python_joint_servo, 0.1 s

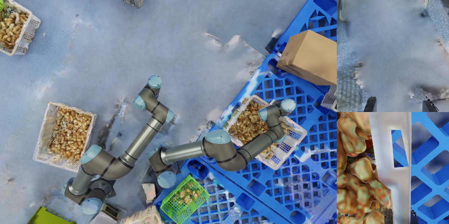R joints 4 -31 57 -129 -114 61, 85 -1115 304, -38 -24 -89, 52 -85 1, 16. L joints 33 -32 41 -71 -99 3, 458 -298 345, -38 32 -87, 81 56 -15, 48. Camera 549 -442 1749, -13 3 -99, -34 -94 1
right.servo_j([0.073, -0.548, 0.994, -2.252, -1.985, 1.057])
right.gripper.move(0.016)
left.servo_j([0.574, -0.554, 0.724, -1.247, -1.735, 0.053])
left.gripper.move(0.048)

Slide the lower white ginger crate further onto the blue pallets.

right.servo_j([0.080, -0.535, 0.956, -2.240, -1.988, 1.064])
right.gripper.move(0.000)
